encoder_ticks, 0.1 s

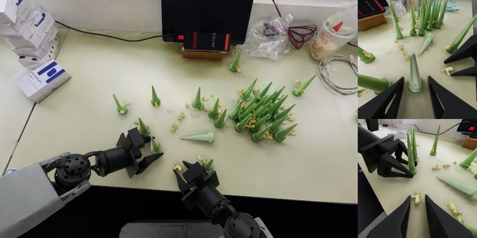R joints 31 -16 19 110 4 -12 16, 354 -39 13, 70 56 -45, 62 -78 0, 32. L joints 7 47 -54 -103 27 8 13, 416 35 16, 40 -77 -50, -89 -46 0, 52. Camera 263 -30 530, 43 -1 -91, -1 -100 0
2399,1866,2260,3304,2094,1910,2228,32,2124,2583,1434,881,2354,2140,2191,52

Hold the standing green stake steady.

2399,1866,2260,3304,2094,1910,2228,29,2126,2584,1433,882,2353,2138,2194,50
